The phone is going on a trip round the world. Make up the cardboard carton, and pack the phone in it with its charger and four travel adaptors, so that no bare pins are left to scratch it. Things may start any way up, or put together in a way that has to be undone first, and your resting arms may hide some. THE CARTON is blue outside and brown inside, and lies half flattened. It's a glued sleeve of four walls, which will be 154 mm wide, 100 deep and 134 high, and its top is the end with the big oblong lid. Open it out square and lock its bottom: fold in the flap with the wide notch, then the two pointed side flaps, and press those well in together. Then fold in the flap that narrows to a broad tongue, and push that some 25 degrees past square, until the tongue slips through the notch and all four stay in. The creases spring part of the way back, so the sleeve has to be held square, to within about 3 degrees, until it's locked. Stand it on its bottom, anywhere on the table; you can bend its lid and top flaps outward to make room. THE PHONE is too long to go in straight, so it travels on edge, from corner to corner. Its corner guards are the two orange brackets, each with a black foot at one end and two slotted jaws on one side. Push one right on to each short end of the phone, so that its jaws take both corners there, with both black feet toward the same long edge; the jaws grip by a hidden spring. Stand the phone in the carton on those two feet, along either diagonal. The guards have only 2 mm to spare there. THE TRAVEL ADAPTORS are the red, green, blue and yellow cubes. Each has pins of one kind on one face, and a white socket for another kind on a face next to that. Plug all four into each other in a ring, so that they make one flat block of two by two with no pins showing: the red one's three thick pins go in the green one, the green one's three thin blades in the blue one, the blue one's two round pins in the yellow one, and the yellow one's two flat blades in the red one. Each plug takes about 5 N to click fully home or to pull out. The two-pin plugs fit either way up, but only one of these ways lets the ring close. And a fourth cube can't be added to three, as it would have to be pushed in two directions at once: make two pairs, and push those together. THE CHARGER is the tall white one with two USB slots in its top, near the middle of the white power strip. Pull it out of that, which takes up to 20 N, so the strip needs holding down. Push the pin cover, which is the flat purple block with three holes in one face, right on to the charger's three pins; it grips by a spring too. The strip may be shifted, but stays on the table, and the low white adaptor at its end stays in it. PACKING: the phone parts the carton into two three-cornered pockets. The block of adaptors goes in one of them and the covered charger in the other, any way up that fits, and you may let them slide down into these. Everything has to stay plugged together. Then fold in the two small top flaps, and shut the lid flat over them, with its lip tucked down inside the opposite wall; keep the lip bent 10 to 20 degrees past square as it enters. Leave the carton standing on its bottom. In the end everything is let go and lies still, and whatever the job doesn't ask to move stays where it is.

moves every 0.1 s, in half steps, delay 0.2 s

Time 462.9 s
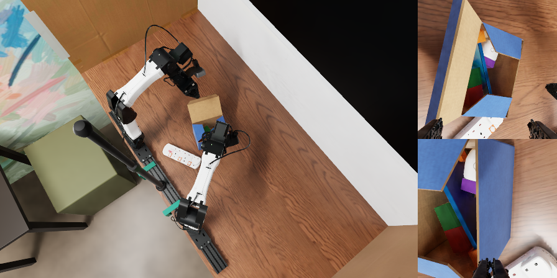C572 R514788342504592539531536412000 L492761387554581475543449425049

R504534488487508493500 L519554556486520485500
R500534490488506496500 L517570542485520487500
R500534490488504496500 L515580531484518488500
R499534492488504496500 L513596519481516489500
R500530493490504497500 L510606510480516490500
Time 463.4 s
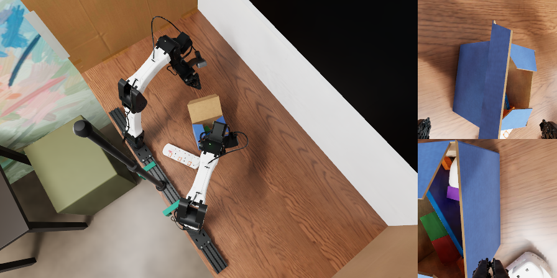C572 R515791340510593534528530409000 L494768402556575465532442425063

R501524496493502500500 L508608503477514491500
R501520498 L516576472481514496500
R500512500 L522548442483516503500
R500504503 L528524421485516507500
L531518409487516508500
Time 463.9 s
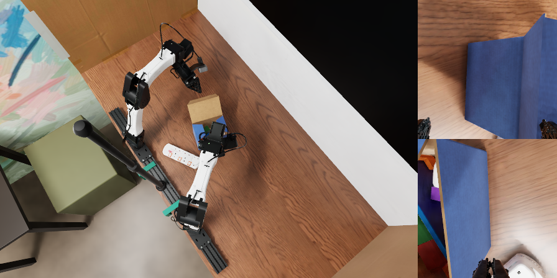C572 R515794339512595530527526407000 L495784404556570456525435428063

L526514410487512511500
L521506414489510512500
L519504415491508513500
L519508415489508515500
L517524419489506515500
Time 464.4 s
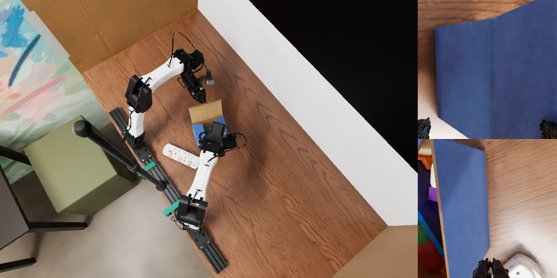C572 R515795339512595529527525407000 L501785389546571447520433428063

L515536422491504513500
L505532442492502511500
L500534453493500510500
L501536461494498505500
L499538460494498505500
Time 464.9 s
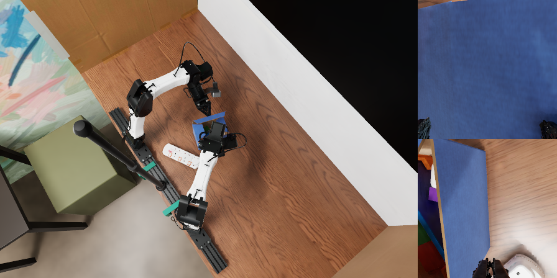C572 R515795339512595529527526407000 L505789377540572444520433428063

L497534460493500507500
L496530465493500507500
L495528469494500505500
L494526474494500505500
L494526474494500505500
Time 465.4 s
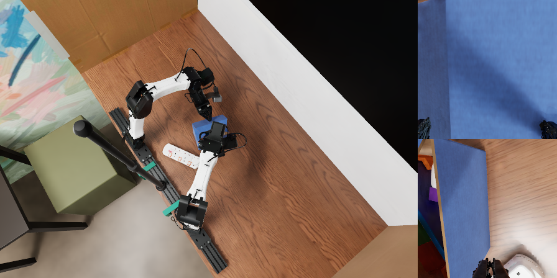C572 R515795339512595530527526407000 L506794373540573444521433428063

L494526474495500504500
L493526473495502504500
L492522474494502505500
L492518477494502505500
L492518477494502505500
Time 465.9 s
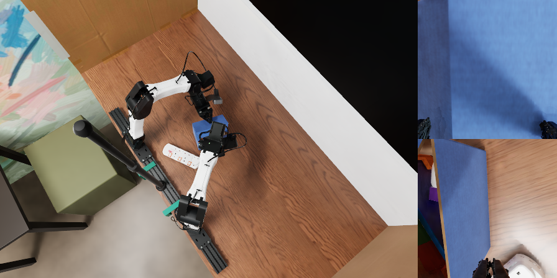C572 R515795339512595530527526407000 L507797372541572444521433428063

L492518477494502505500
L492518477494502505500
L492518477494502505500
L491516479494502505500
L493510485
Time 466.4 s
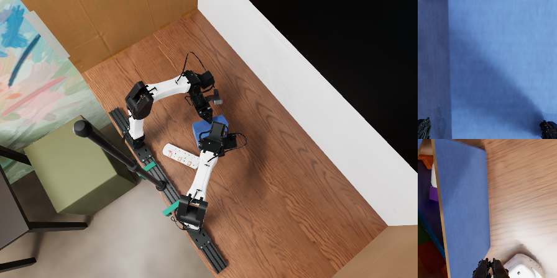C572 R515795339511595530527526407000 L507798371541572444521433429063

L497504493
hold
hold
R498498513
R495496524
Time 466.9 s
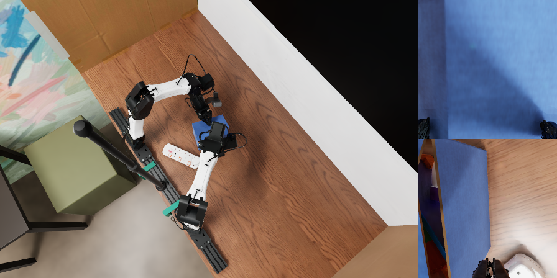C572 R515795339511595530527526407000 L506799369539572443522432430063

R494494533501498498500
R489492532
R491498523
R493506513
R495512506
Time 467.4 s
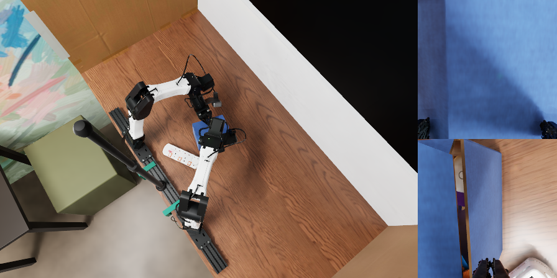C572 R514794344511594531529527408000 L506799369539572442522432430063

R496514509
R495516506
R494520508
R491518513
R487518518
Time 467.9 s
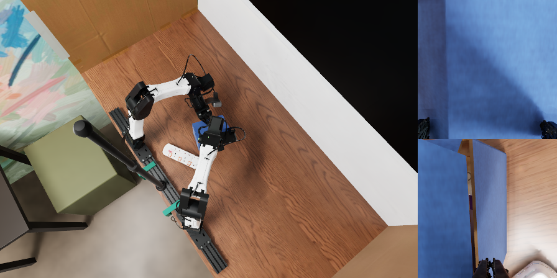C572 R514796346512595530529526408000 L506799369539572442522432430063

R488512516
R488506521
R486502522
R486500527
R484498528
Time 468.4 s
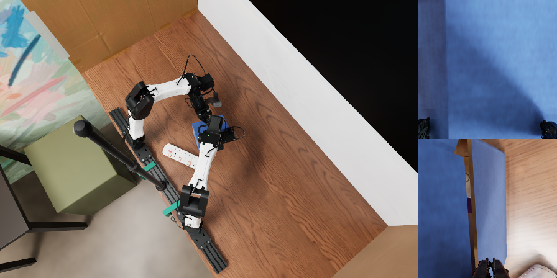C572 R514799347512595528528524407000 L506799369539572442522432430063

R487492525507500500500
R488488521507500500500
R489488519507500500500
R489488519507500500500
R489488519507500500500
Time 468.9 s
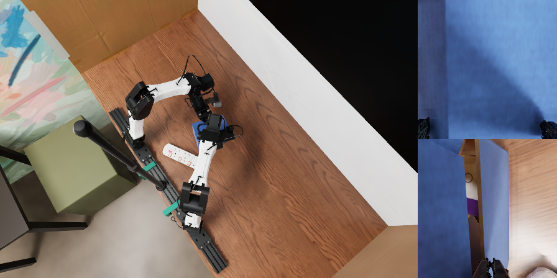C572 R513800349512595527528523407000 L506799369539572442522432430063

R489488519507498500500
R489488515506498502500
R494490508
R498496503
R498496503
